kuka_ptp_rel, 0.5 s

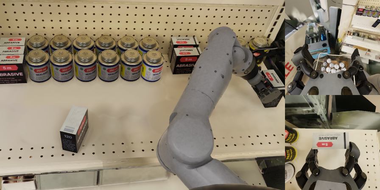R joints -156 90 -9 -78 157 53 55, 225 -699 49, -51 -57 -64, -74 67 0, 94. L joints 92 -29 -159 -113 -12 -15 -78, 360 444 180, 88 -38 -27, -40 -92 0, 121. Camera 145 136 706, 38 -59 -72, -78 -62 9

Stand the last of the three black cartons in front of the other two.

R: PTP_REL {A1 2.21, A2 0.00, A3 -0.12, A4 0.98, A5 -3.27, A6 -0.20, A7 1.34}
R: GRIP(53.8)
